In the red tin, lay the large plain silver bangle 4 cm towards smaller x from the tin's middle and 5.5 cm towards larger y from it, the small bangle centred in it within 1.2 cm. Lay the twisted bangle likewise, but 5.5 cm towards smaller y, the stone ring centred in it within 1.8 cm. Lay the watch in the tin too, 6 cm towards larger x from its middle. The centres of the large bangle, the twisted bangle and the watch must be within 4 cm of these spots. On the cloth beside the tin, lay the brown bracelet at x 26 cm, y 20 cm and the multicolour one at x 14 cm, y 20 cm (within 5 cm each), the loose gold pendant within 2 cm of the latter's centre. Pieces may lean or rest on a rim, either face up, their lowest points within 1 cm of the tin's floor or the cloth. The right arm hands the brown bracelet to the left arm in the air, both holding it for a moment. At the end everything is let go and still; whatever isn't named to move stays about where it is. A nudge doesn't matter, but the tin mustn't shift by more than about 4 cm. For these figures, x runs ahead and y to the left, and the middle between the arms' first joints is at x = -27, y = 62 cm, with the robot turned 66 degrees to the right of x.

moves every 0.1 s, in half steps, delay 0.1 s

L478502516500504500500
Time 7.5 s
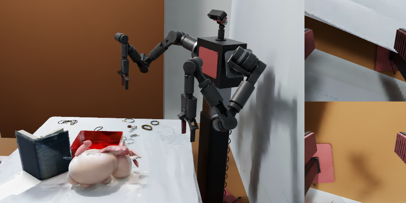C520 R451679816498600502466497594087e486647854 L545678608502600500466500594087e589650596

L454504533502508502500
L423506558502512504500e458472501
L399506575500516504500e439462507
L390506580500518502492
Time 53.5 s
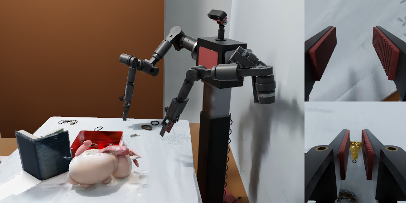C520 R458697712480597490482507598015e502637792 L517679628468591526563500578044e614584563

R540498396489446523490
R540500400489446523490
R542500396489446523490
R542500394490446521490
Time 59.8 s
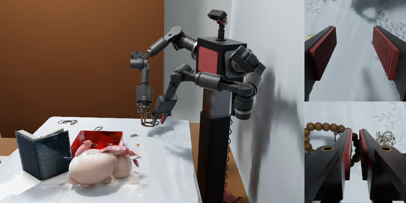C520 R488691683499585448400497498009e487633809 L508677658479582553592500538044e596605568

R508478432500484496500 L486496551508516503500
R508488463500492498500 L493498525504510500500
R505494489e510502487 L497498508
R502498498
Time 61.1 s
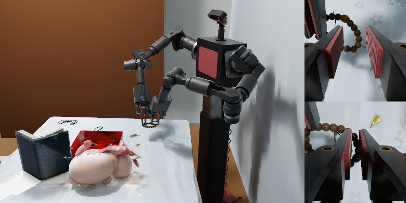C520 R490687671507585448401500486009e491626796 L504681672483579559596500528028e586613574

L498524520
L498518514
L499512510
L500508504500500500477
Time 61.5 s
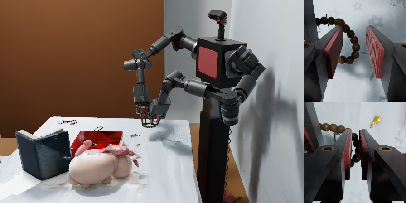C520 R490687671507585448401500486009e491626796 L504686676483579559596500527028e585616576

L500504502500500500477
L500502500500500500486
hold
hold
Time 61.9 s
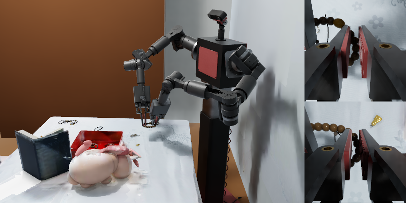C520 R490687671507585448401500486009e491626796 L504686677483579559596500527010e584617576

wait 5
R500498500500500500521
R500498500500500500520
R500498500500500500516
hold
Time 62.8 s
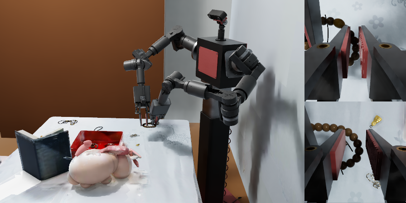C520 R490687671507585448401500486025e491626796 L504686677483579559596500527010e584617576

R499474510
R497450522
R483434556 L489502475500498500491
R472428589 L478504447
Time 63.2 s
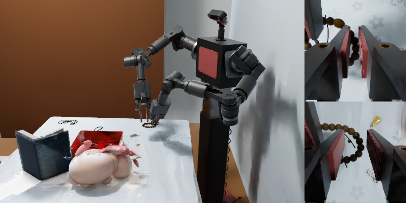C520 R490680674508585448401500485027e488625799 L504687676483579559596500527010e585616576

R459458614504510500500 L469504422500472500491
R451490629508520499500 L461504405500446500491
R448506637514528498500e472518585 L464506407498442502491
R448510637519536496500e479514574 L469506416498442500491e557480474
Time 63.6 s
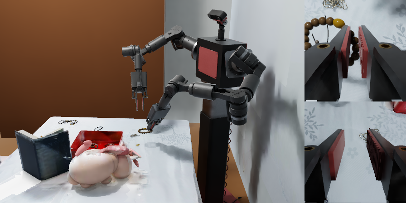C520 R483672695505586450400501493027e479625814 L498688663472579555589499547010e592614572

R450506635519540496500 L473506420498444502491e548488481
R450506635521542496500 L474510425498444502491
R450506637523544495500 L476520425496444502491
R452506635523546495500 L475528423496444502491
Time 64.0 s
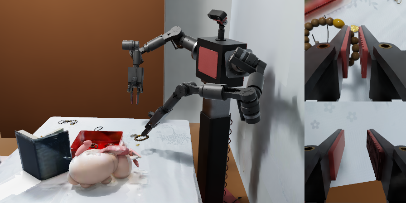C520 R472674727494594465404505528027e475625829 L489689643448579533552498585010e602611568

R450506635521544494500e490496551 L471554440496456502491
R452506635521542494500e494500554 L470576462498468502491e495582530
R453506631519538496500 L477566489500484500491e493568527
R455506626515530496500 L483550504
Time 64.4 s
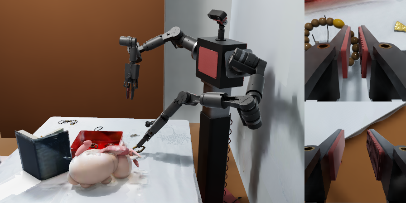C520 R462675755490598482419502558027e472624841 L483701632441579515525500597010e603620571

R467504597510520497500 L487530507
R476504568506512499500 L491518505
R488502533502506498500 L496510502500500500515
R495502511 L498504500500500500515
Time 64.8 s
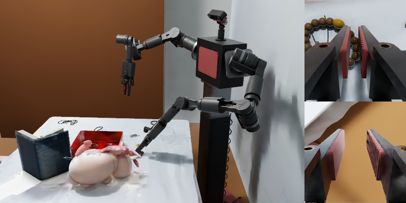C520 R457676773490599490427500568027e472622852 L481706632441579514524500597010e601625573

L500502500500500500513
hold
hold
hold
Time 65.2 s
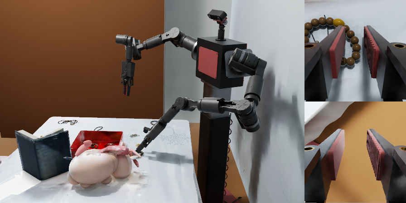C520 R456676773490599490427500569027e472622853 L481707632441579514524501597023e601626573

L500474502
L500450504
L511446548497502494500
L522452591495504487500
L524470622494508483500
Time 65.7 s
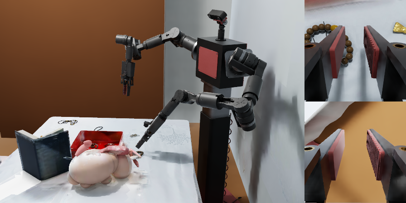C520 R456676773490599490427500569027e472622853 L483699637444582513523501597023e596624575

L527486632494508481500e395540576
L528492638493508477540e386538596
L528494638493508475540
L528492640493510475540
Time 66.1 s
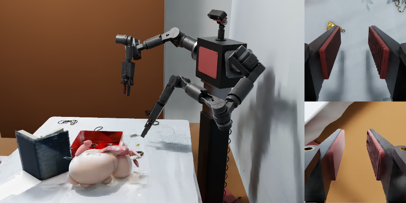C520 R456676773490599490427500569027e472622853 L490697664458590510528502596044e574630591

L530494638491510473527
L529494636491508473515
L530492638491508473506e420486652
L532494639491508473500e438482656
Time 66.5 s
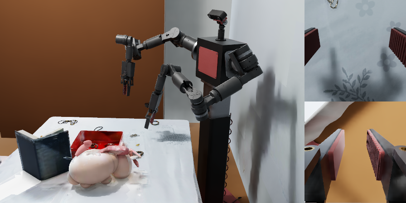C520 R456676773490599490427500569028e472622853 L496696691478597506533502594079e553628617

L533494637493508475500
L531494630494508479500
L530496624494506483500
L524496593495504489500
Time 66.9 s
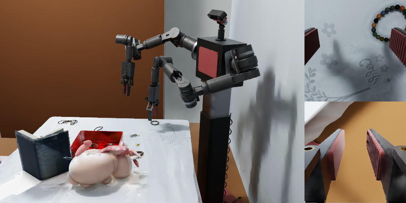C520 R456676773490599490427500569027e472622853 L502696717495600501538501593080e544623646

L517496564499502494500
L507498531
L503500510
hold
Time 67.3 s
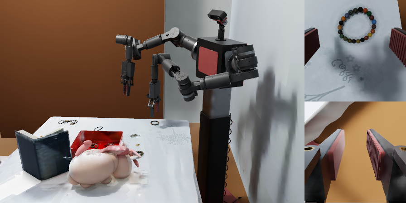C520 R456676773490599490427500569027e472622853 L505696728500600499539501592080e543619660

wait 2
L500522500
L502542502
L504556502
L504562502
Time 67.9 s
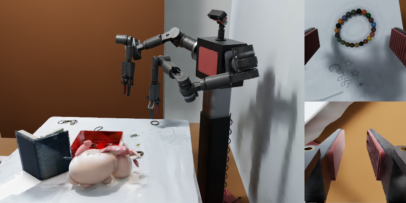C520 R456676773490599490427500569027e472622853 L505701729500600500539501592080e544621660

L502550500e502506498
L502536498e498496498
L498522496
L498516498
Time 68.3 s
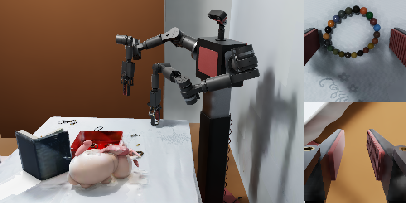C520 R456676773490599490427500569027e472622853 L506710729500600499540501592080e545623660

L500504500500500500491
L500496500500500500491
L500492500500500500484e490480497
L500492498498500500491e491476495
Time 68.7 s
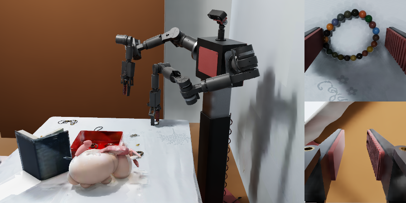C520 R456676773490599490427500569028e472622853 L506711730500600500540500592069e545623660

L498496498498500500485
L498500498500500500490
L498500498500500500491
L498500498500500500491
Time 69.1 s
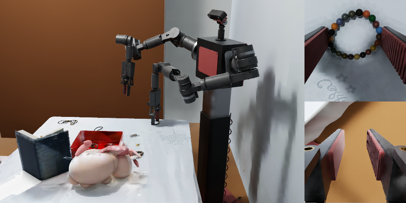C520 R456676773490599490427500569027e472622853 L506710730500600500540500592061e544620660

L498500498500498500492
hold
hold
L497474492
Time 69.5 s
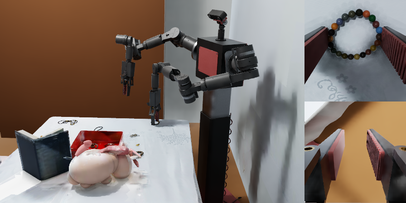C520 R456676773490599490427500569027e472622853 L506710730500600500540500592061e544620659

L496446483
L481436441500498502490
L469434406500496502490
L458460376500492500490
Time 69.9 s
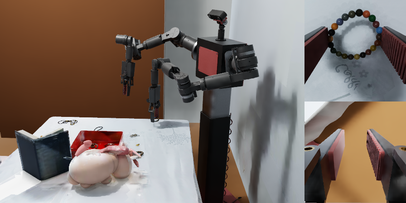C520 R456676773490599490427500569027e472622853 L504701721500600499539501592061e542617652

L453486364500488500490
L456498360500488500490
L458502360500488500490
L458502360500486500490
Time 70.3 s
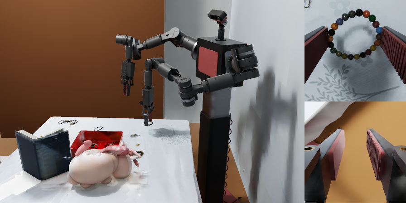C520 R456676773490599490427500569028e472622853 L494696694499600499532501595061e543616632

L458502360500488500490
L457502364500488500490e523506438
L459502368500490500490e522506448
L471502402500492500490
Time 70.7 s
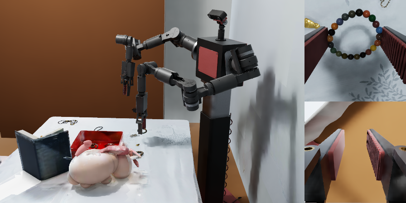C520 R456676773490599490427500569027e472622853 L486697666500600500526501596061e547616618

L480500429500494500490
L490500467
L499500492
hold
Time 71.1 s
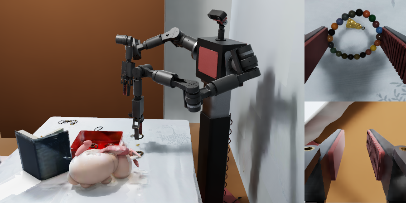C520 R456676773490599490427500569027e472622853 L482697653500600499523501597061e549616613

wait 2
L496524504
L493550507
L498552504
L500544502
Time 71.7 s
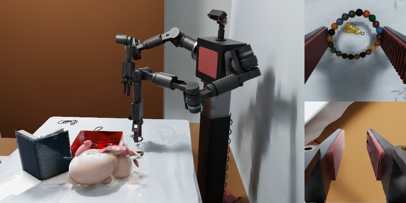C520 R456676773490599490427500569028e472622853 L481701654500600500523500597061e549617613

L500532502
L502522502
L500512500500500500514
L500506500500500500514
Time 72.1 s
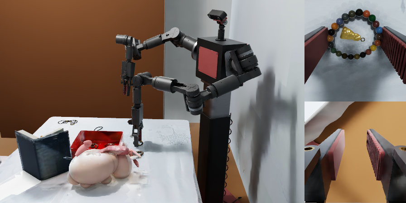C520 R456676773490599490427500569028e472622853 L481708655500600500523500597061e550620614

L500502500500500500512
hold
hold
hold
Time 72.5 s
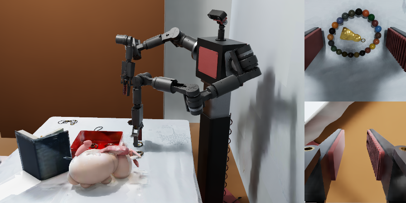C520 R456676773490599490427500569028e472622853 L481709654500600500523500597073e550620614

L504474496
L509448493
L538428470500496502500
L564418449500494504500
L585434429501494506500
